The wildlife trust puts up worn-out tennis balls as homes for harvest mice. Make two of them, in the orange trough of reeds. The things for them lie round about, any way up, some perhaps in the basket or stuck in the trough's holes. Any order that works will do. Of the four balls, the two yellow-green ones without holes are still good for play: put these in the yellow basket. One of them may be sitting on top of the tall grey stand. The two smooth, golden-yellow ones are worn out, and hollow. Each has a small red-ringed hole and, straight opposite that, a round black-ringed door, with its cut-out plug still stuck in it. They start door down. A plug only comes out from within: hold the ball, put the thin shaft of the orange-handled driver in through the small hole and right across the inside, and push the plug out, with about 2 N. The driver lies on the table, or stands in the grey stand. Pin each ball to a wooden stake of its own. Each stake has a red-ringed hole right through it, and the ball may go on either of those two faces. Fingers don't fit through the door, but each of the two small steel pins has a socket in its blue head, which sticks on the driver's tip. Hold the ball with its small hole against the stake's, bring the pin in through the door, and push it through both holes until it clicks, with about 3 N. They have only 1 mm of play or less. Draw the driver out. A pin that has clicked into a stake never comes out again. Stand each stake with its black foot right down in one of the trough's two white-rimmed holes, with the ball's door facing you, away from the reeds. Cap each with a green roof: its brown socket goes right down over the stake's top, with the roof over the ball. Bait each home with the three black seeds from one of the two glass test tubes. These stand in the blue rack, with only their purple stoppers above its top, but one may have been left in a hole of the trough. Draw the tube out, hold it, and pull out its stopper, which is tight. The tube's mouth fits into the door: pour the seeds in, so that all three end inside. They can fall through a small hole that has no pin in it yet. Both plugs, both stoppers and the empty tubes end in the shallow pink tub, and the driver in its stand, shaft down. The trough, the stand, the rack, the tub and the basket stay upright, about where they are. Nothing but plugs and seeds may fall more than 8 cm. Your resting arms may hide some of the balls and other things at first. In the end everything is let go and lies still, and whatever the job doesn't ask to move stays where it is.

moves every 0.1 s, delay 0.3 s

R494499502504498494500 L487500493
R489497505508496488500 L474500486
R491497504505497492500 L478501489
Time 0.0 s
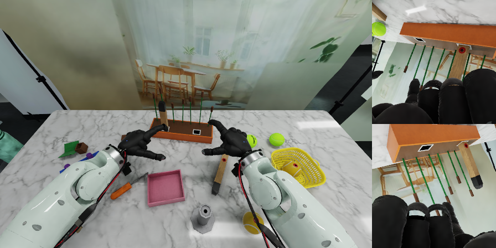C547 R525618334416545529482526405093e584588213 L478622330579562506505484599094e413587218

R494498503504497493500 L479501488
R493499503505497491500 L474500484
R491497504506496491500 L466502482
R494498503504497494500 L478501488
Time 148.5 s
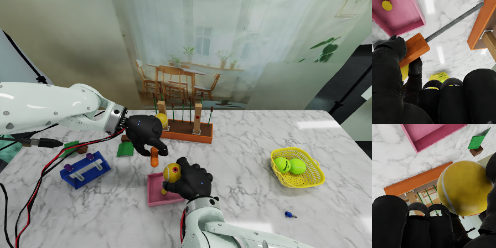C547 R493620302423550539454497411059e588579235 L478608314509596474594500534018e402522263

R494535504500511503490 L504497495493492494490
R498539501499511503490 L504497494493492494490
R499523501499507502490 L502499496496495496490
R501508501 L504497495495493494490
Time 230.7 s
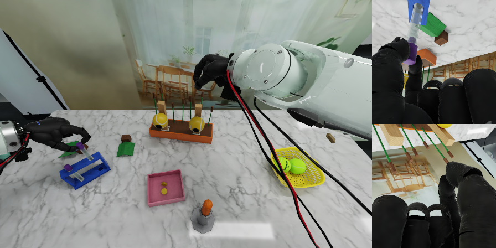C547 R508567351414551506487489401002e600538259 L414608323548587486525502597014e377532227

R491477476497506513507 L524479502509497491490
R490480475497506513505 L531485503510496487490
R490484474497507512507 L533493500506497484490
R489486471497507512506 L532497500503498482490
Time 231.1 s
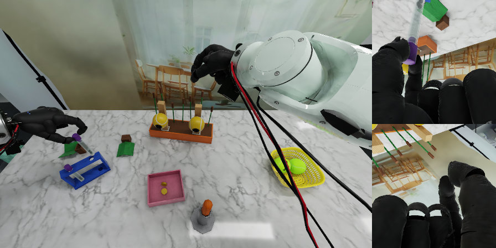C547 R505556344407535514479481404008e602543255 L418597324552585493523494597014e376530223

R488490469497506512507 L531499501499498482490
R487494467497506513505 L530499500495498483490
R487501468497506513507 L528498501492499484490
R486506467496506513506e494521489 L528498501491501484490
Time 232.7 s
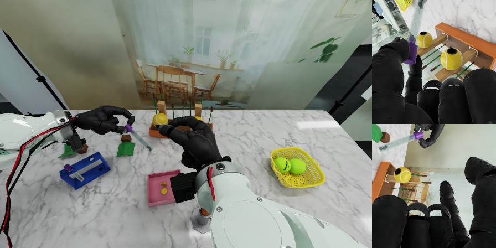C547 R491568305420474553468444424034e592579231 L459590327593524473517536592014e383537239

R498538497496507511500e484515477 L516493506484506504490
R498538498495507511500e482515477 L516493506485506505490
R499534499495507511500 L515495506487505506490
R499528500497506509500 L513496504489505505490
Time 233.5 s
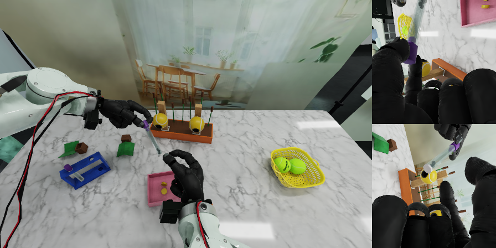C547 R491593304443457570475428435034e582589217 L472588329585516450522575562014e394535255

R495508506499502503500 Le500504499
R497507505499502503500
R497506505
R497505505499501502500
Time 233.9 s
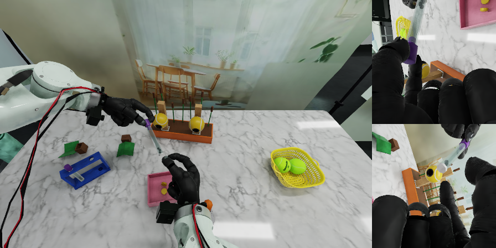C547 R489598304447456572477426438034e579590216 L473588329584517448522577560014e396535257

R497505505499501503500
R497504505
R499503503
hold
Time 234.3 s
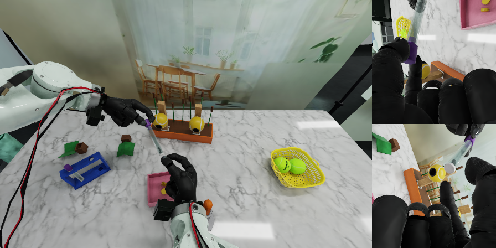C547 R488600306450455574478424439034e576591216 L473588329584517448522577560014e396535257

hold
hold
R495497507501501501500
R491495512502502502500
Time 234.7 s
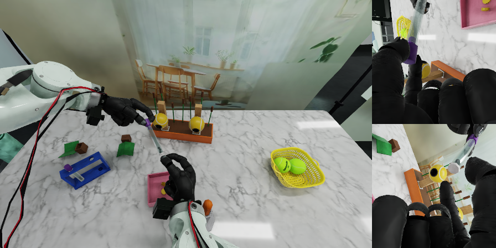C547 R487601307451455574479424439034e575591217 L473587329584517448522577560014e396535257

R491494513
R495496509
R496496507
R496497506501500501500
R496497506
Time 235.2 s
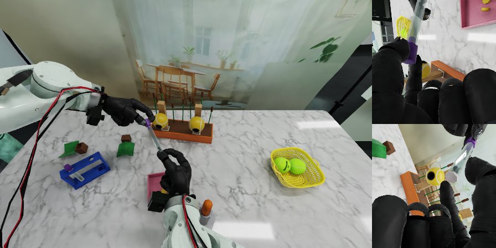C547 R485599311453453574479424438034e571592219 L473587329584517448522577560014e396535257

R497497506
R498497504
R497498504
R496499505
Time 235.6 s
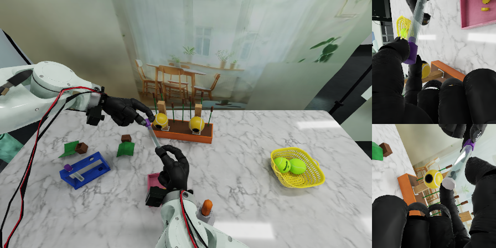C547 R483598313453452574480424438034e569592220 L473587329584517448522577560014e396535257

R497498504
R499499502499500500464
R500500500499500500464
R500499500500500500493
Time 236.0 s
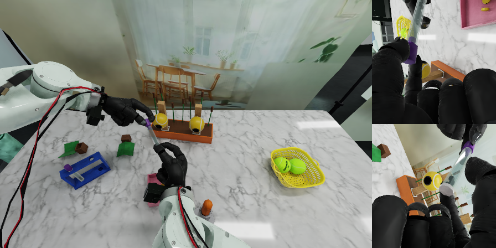C547 R482597315453451574480425438034e568592221 L473587329584517448522577560014e396535257

R500500500500500500493
R500500500500500500493
hold
hold
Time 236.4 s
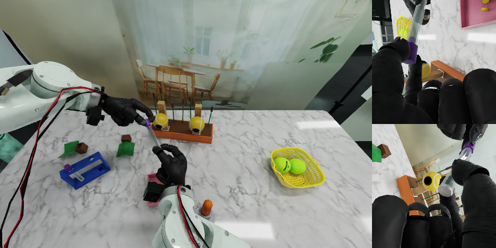C547 R482597315453452574480424438011e568592222 L473587330584517448522577560013e396535257

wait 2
L498498503
L497497506
L496496508
L496496508
L496496508501499500490
L497496507
L497496507
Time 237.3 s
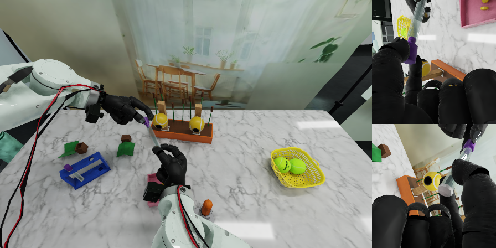C547 R482598315453452574480424438011e568592222 L472587331584517448522577560013e397535258

L499497505
L498495505
L496493505
L497494505
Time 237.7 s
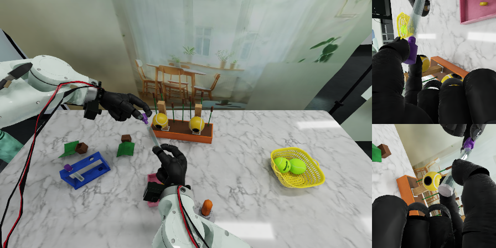C547 R482598315453452574480424438011e568592222 L470586334584517449521577560013e398534259

L499497502
hold
hold
hold
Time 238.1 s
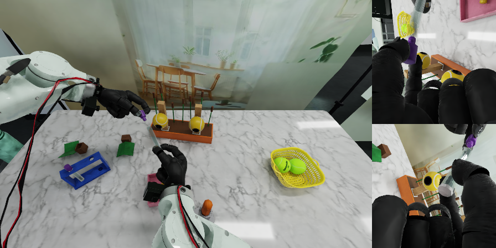C547 R482597315453452574480424438011e568592222 L469584335585517449521577561013e398534259

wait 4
L499509497504501502490
L498518494508500504490
L499527486510499505490
L502532479512500506490
L503527479510501505490
L504527479509500504490
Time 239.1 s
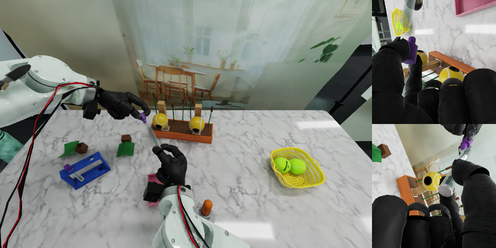C547 R482597315453452574480424438011e568592222 L469588335584525452518571568013e396534257

L504530479512499505490
L504528479509500505490
L504527478509500505490
L503530479512500506490
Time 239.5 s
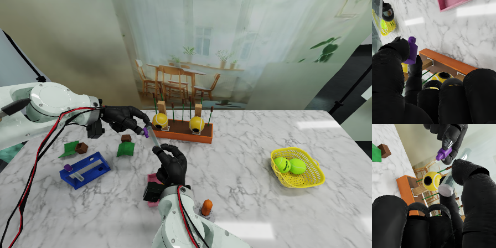C547 R482597315453452574480424438011e568592222 L470599328582540458512559580013e390536250

L503528478509500505490
L504528479509499504490e495512487
L504531479511499505490e496514487
L504529478508500504490
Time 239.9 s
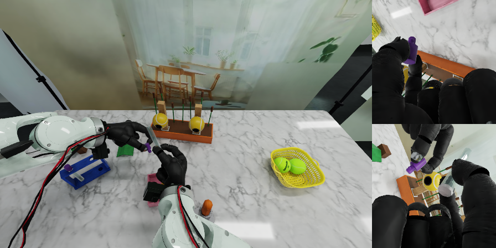C547 R482597315453452574480424438011e568592222 L471609321578553466508545589013e387538245

L504528478509500505490
L503531479512499506490
L504529478509499505490
L504531479508499505490
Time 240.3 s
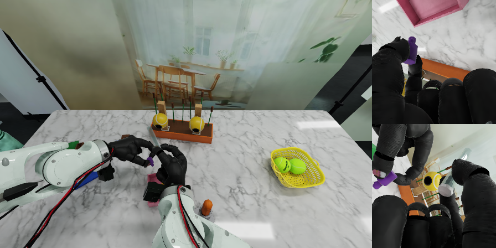C547 R482597315453452574480424438011e568592222 L473620314574563477504530595013e385543241

L505532480511500505490
L504531480509500505490
L501528485506500504490
L501524490505500503490
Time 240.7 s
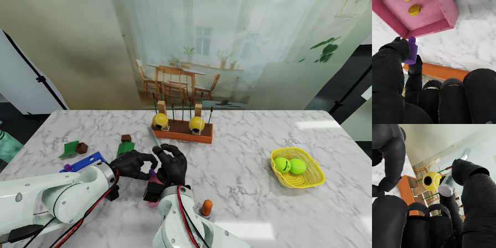C547 R482597315453452574480424438011e568592222 L474630308569571490501512599013e386548240

L500522492503499503490
L500518493502499502490
L500512495502500501490
L499511496
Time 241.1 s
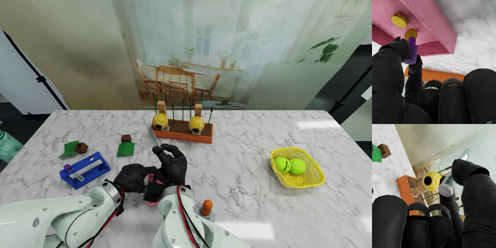C547 R482597315453452574480424438011e568592222 L475640303566575498500502600013e389554240

L499510498
L499510499
L500510499e503508497
L500510498e503508496
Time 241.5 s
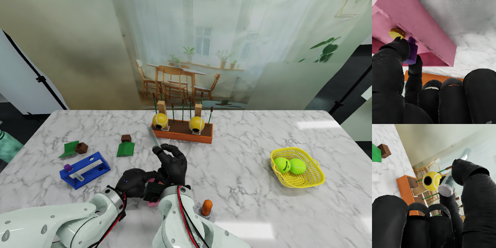C547 R482597315453452574480424438011e568592222 L475644302565576500500500600013e391557240

L499509498
L498508497499500501526
L497508496499500502526
L497507496499500502516
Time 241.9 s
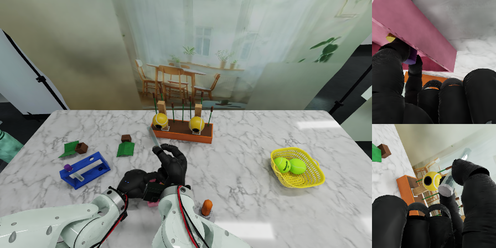C547 R482597315453452574480424438011e568592222 L476646302566576501500499600013e392559239

L499503499
L499502500
L499502499
hold
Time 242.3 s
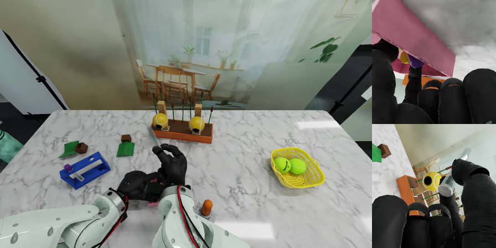C547 R482597315453452574480424438011e568592222 L475648302565576500501500600032e392559239

hold
hold
hold
hold
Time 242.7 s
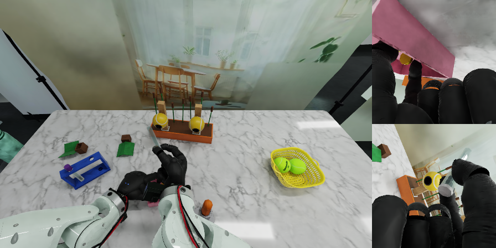C547 R482597315453452574480424438011e567592222 L475648301564577500501500600033e392559239

R500501501499501501493e498500500
R498504503497501504493e496500502
R495509507494502509493e492501504
R494513511491503513493e488501506
R493516513489504516493e486500507
R492517514487505518493e484500509
R491519515486507519493e482499509
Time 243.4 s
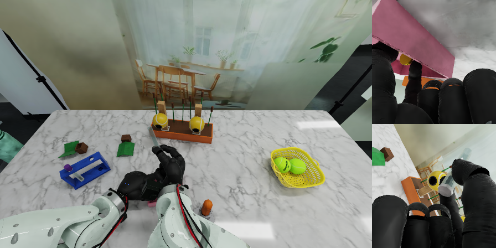C547 R481601317459453579486418444011e565592223 L475648301564577500501500600033e392559239

R492519515486508520493e480499510
R492520513485509520493e481498509
R493519511486510518493e481498509
R493517509487510516493e482497509
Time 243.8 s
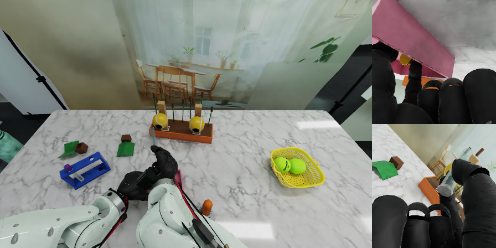C547 R477609322479462590507407463011e558592226 L475648301564577500501500600033e392559239

R494517506488509514493e484497507
R493514504489508512493e486497506 L503498499
R492511501491505509493e488498505 L508496497
R491506499495502505493e492498502 L513495496500502497500
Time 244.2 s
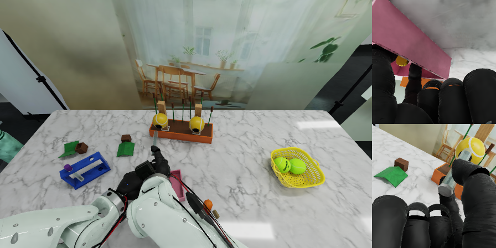C547 R475617326501479598527406480011e551591229 L473649302563578501499500600033e392559239

R491501497498500503493e495499501 L515494495500503497500
R491500496 L517493494500503497500
R491499496 L517493494500503496500
R491499496 L518493494500504496500
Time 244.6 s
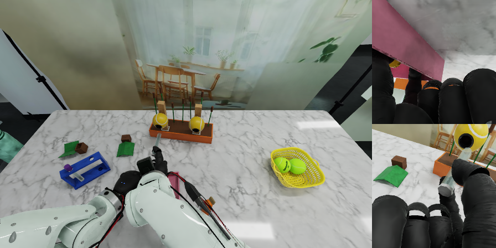C547 R475621328511490599535407486011e548591231 L470650303562579502497500600035e392559239

R491499496 L518493494500504496500
R491499496 L517493494500504496500
R491499496 L517493494500504496500
R491499497 L517493494500503497500
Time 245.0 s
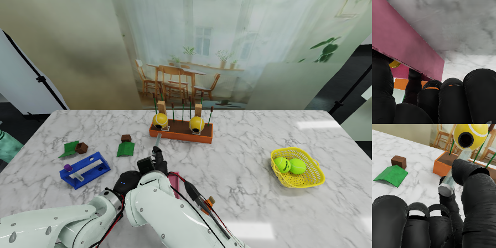C547 R475622328511490599536408487011e548591231 L470651303562579502496500600035e392559239

R491499497 L517493494501503497500
R500487496501498501493 L517492494501504496500
R510475497502498502493 L518492494500504496500
R511474498502499502493 L513495496500502498500
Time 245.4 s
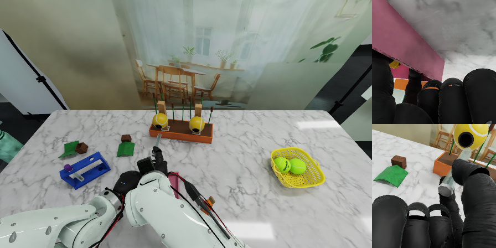C547 R475622328511490599536408487011e549591231 L470651303562579502496500600035e392559239

R517479499 L502499500
R521478499
R521480498500500500493 L502495500500500499500
R518484497499499499493 L504491499500501498500
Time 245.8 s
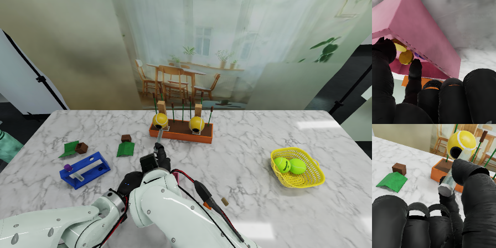C547 R479614326510489599537408486011e554591231 L475649301564577500500500600035e392559239

R510492498 L500486501
R503496500 L494483503500499501500
L487481504
L483480504501498502500
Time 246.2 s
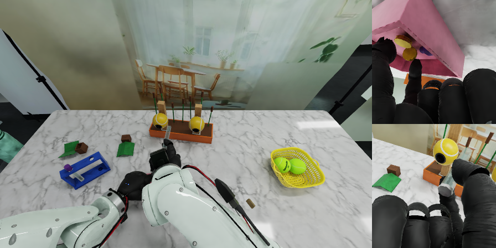C547 R487607325509490599537408487011e561590231 L476647301565576499501500600035e391558239

L474481502501498502500
L469481499
L469485498500498501500
L470487497
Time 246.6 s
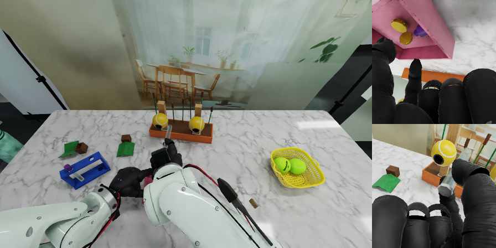C547 R487607326509490599537408487011e561590231 L471639301564577500499500600035e387553236

L472489495
L473491497
L479493497
L487495498
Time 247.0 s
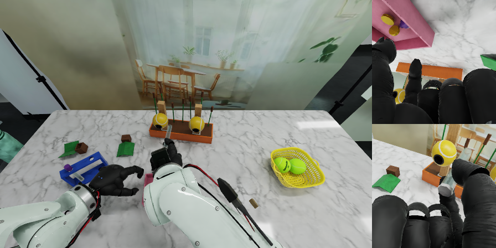C547 R487607326509490599537408487011e561590231 L459633300563577501498500600035e381545230

L490496497
L491495496500501500500
L491495497
L492496498500501499500
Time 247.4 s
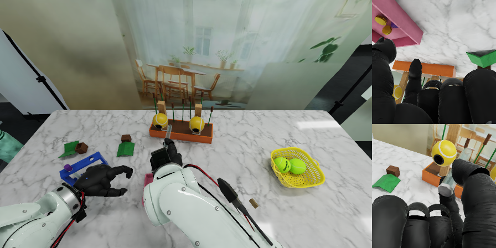C547 R487607326509490599537408487011e561590231 L451631299563577502498500600035e378541225

L493496497
L492497498
L492497498
L495497498500501499500
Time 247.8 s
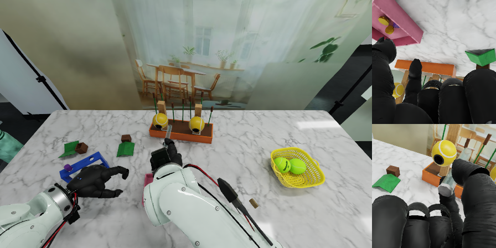C547 R487607326509490599537408487011e561590231 L449629297564577500500500600035e377539223

L497498499
L497499501
L498500501
L498500501
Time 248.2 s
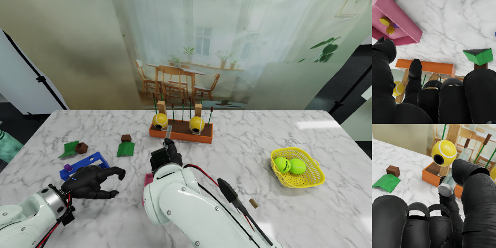C547 R487607326509490599537408487011e561590231 L447628296565576500501500600035e376537221

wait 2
R491508501
R482517501
R476523501
R477524502
R480521502
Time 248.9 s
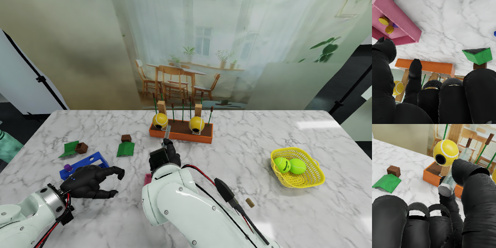C547 R485609326509490599537408487011e559590231 L446628297565576500500500600035e376537221

R485516505
R489512507
R492509507
R494507506
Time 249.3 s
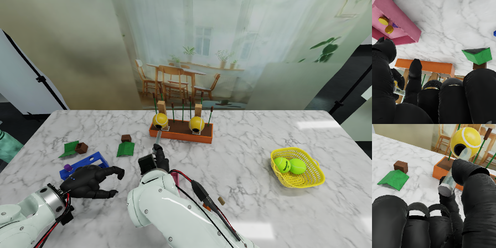C547 R476617327509490599537408487011e551591231 L446628297565576500500500600035e376537221

R496504504
R499501505
R500500507
R501499508
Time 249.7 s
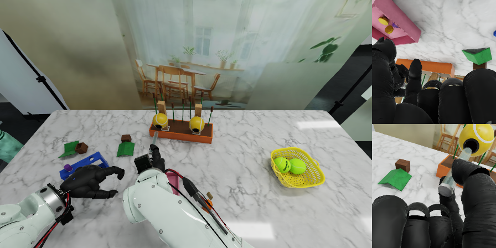C547 R473620329509490599536408487011e547590233 L446628297565576500500500600035e376537221

R500499508
R500499508
R500500505
R501500502
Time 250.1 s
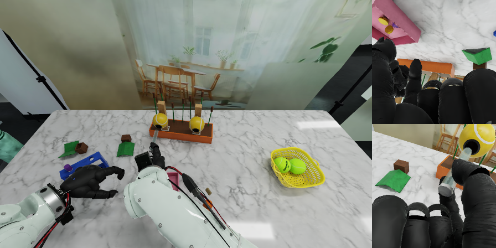C547 R473620331509490599536408487011e546589234 L446628297565576500500500600035e376537221

hold
hold
R500499502500502501493
R500499504500504501493
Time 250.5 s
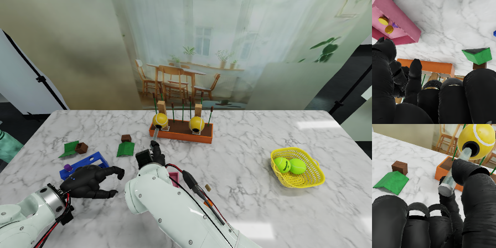C547 R473620333509490599536408487011e545589235 L446628297565576500500500600035e376537221

R500499506500503500493
R501499508
R502499506
R501499506
R501500507
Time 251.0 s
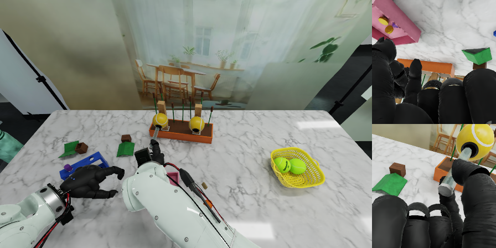C547 R473620335512490599536408486011e544588236 L446628297565576500500500600035e376537221

R501499506
R500499505
R499499505
R500500503
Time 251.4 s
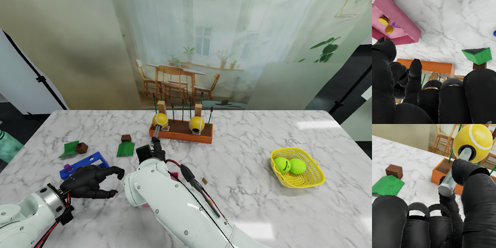C547 R473620337512490599536408486011e543587237 L446628297565576500500500600035e376537221

hold
hold
hold
R500493503496500502493
